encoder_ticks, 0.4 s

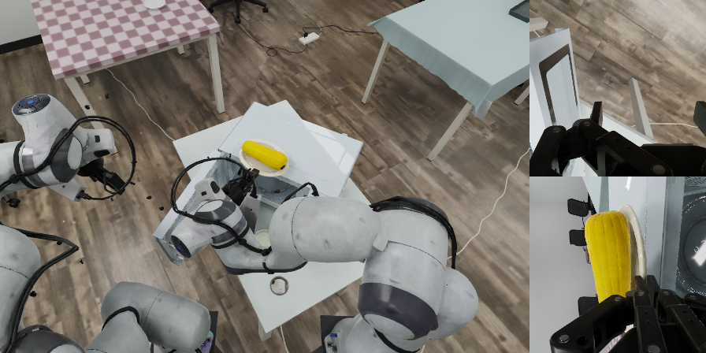R joints 46 1 20 -131 -74 99 38, 416 64 320, 84 -46 -30, -28 12 -95, 7. L joints -15 -43 38 -138 23 105 35, 333 475 350, 7 -4 -100, 42 91 0, 88. Camera -135 28 1129, 56 1 -83, 4 -100 2
2568,2055,2272,557,1207,3170,2484,7,1882,1554,2481,473,2307,3242,2446,88

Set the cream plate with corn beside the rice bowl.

2601,1856,2276,343,1110,3376,2500,0,1882,1554,2481,473,2307,3242,2446,88
